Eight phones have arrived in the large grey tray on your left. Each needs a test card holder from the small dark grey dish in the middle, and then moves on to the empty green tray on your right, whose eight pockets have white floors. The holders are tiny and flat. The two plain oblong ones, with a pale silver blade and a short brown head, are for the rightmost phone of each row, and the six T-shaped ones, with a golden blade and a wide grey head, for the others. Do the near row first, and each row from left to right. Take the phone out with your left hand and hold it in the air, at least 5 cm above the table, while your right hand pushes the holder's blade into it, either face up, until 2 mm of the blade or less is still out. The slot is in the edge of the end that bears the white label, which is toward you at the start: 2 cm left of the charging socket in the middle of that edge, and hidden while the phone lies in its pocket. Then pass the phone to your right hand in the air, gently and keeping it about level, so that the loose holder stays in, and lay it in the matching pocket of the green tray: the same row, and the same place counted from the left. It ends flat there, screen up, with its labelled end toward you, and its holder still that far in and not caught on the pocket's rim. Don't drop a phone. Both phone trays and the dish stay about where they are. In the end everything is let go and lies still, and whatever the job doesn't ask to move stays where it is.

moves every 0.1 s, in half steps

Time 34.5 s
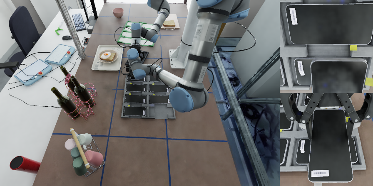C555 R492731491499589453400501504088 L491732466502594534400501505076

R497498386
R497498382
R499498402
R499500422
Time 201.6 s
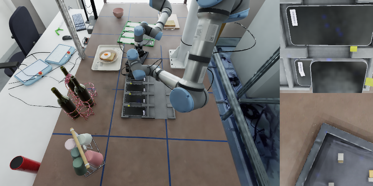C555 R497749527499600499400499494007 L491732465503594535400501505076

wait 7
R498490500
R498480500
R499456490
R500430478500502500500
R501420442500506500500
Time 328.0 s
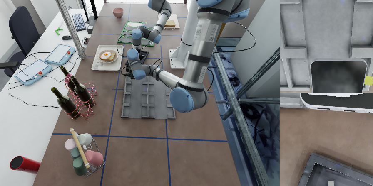C555 R494749515499600500400499496007 L491732465502594535400501505076

hold
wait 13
R502490502
R502480502
R503450492
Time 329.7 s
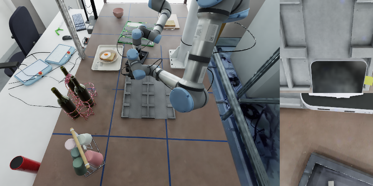C555 R494748515499600500400499496007 L491732465502594535400501505076

R506424483500502500500
R512408457500508500500
R518396430500512500500
R520402416498514500500
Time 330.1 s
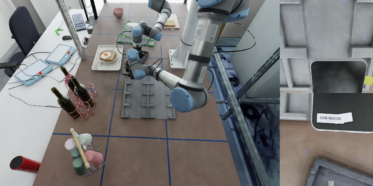C555 R495738511499600500400499499007 L491732465502594535400501505076

R522414414498514498500
R519438426500510498500
R513458441500506500500
R506478457
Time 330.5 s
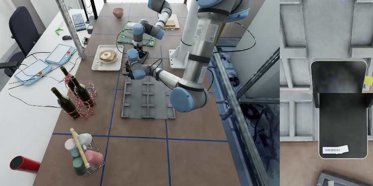C555 R497730502500600499400500503007 L491732465502594535400501505076

R503488468
R502494476
R500498480
R501498486
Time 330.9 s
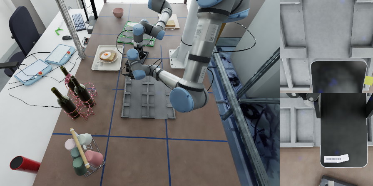C555 R497729498500600500400500504007 L491732465502594535400501505076

R501500490
R499500494
hold
hold
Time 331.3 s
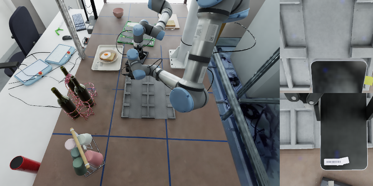C555 R497729497500600500400500504007 L491732465502594535400501505076

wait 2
R499498494
R499498492
R499498488
R499498486
R501500488
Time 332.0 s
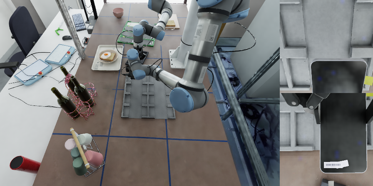C555 R497729496500600500400500504007 L491732465502594535400501505076

R501500492
R500500496
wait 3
R500500498
R499502494
R499502492
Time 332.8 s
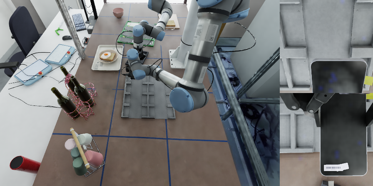C555 R497729495500600500400500504007 L491732465502594535400501505076

R499500490
R499500488
R501500488
R501500488
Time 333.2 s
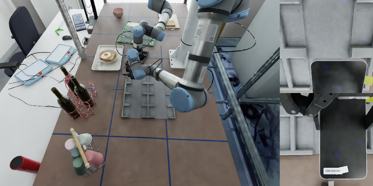C555 R497729494500600500400500504007 L491732465502594535400501505076

R501500488
R501500490
R499500494
R500500496
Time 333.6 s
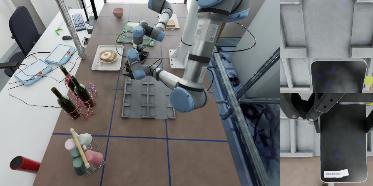C555 R497729492500600500400500504007 L491732465502594535400501505076

hold
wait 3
R500500496
R501500492
R501500488
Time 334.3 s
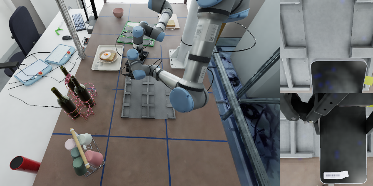C555 R497729492500600500400500504007 L491732465502594535400501505076

R501500484
R499500488
R499500492
R500500496
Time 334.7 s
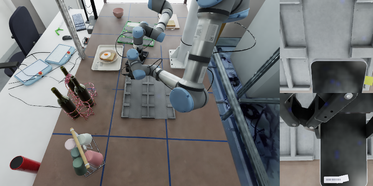C555 R497729490500600500400500504007 L491732465502594535400501505076

hold
R500500498500500500540
R500500500500500500540
R500500500500500500540
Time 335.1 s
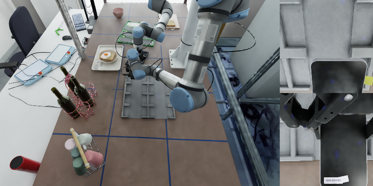C555 R497729490500600500400500504007 L491732465502594535400501505076

R500500502500500500540
R499502510498500500540
R500502518498500500540
R496504520484500499540
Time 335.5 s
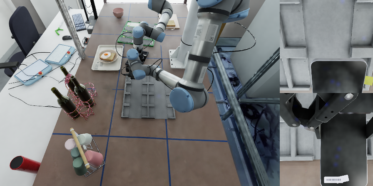C555 R497729490499600499400499504052 L491732465502594535400501505076

R490506521470500501540
R482508518450500501530
R475510514436500502515
R475510512432500502500
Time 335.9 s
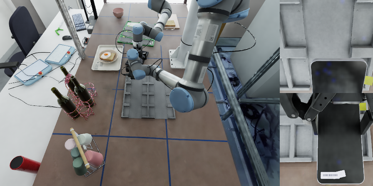C555 R495731492499598481400499504087 L491732465502594535400501505076

R475508510434500502500
R481504510446500501500
R485502509458500500500
R491500509474500500500
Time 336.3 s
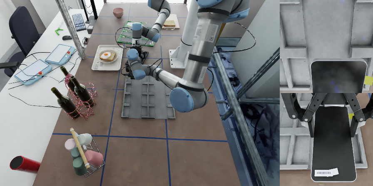C555 R493731492498591458400499504087 L491732465502594535400501505076

R493502511486500499500
R495502509492500499500
R497502506
R497502506
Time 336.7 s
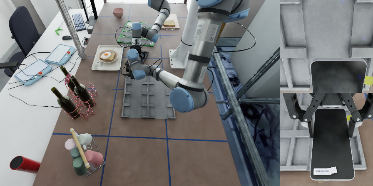C555 R493731493498589454400500504087 L491732465502594535400501505076

R497502506
R498502504
hold
hold
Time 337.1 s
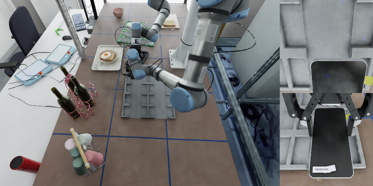C555 R492731493498588453400500504087 L491732465502594535400501505076

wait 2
R501500484
R499500470
R498498432502500498500
R497496400
R497498384
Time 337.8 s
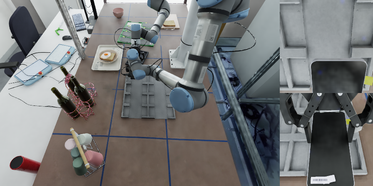C555 R492732487499589454400501504087 L491732465502594535400501505076

R497496382
R499496400
R501496422
R501496446
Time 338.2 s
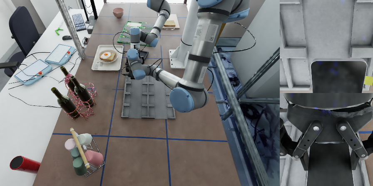C555 R491732476499589455400502504087 L491732465502594535400501505076

R503498466
R504498480
R503498488
R503498490498500502460
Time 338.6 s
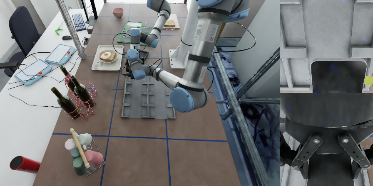C555 R491732473499589455400502504087 L491732465502594535400501505076

R503498492498500502460
R501498494498500502460
hold
R500498500500500500460
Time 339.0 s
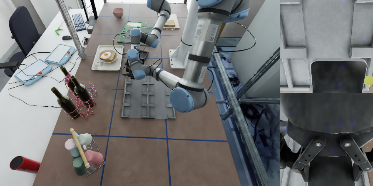C555 R491732472499589454400501504076 L491732465502594535400500505076

R500498500500500500460
R500498500500500500460
hold
L500498502502500500514
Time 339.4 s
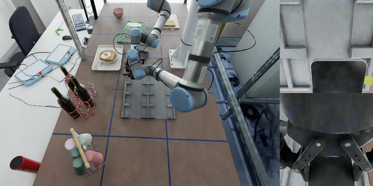C555 R491732472499589454400501504076 L491732465502594535400501505076

L500498500502500500512
L500498502502500500512
L500498502500500500512
L500486496500500500510
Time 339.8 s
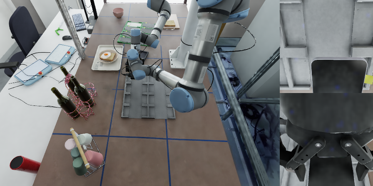C555 R491732472498589454400501504076 L491732465503594535400501505088

L499476490
R499498512 L497446468
R498500522500504498490 L497420448
R499502552500510498490 L495412404
